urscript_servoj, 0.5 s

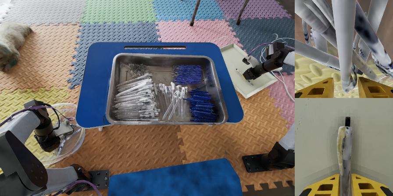R joints -16 131 99 -45 -11 -41, 475 -503 -213, 26 13 -96, 44 -90 0, 8. L joints 30 89 44 -49 -21 80, 157 559 -205, -24 28 -93, -78 -63 1, 23. Camera 20 170 474, 45 -8 -89, -9 -99 5
servoj([-0.2834, 2.2907, 1.7270, -0.7857, -0.1974, -0.7107]) # right
rq_move(232) # right
servoj([0.5172, 1.5556, 0.7729, -0.8616, -0.3715, 1.3946]) # left
rq_move(192) # left

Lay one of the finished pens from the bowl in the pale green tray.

servoj([-0.2834, 2.2907, 1.7254, -0.7845, -0.1974, -0.7107]) # right
rq_move(191) # right
servoj([0.5184, 1.5576, 0.7719, -0.8599, -0.3726, 1.3947]) # left
rq_move(255) # left
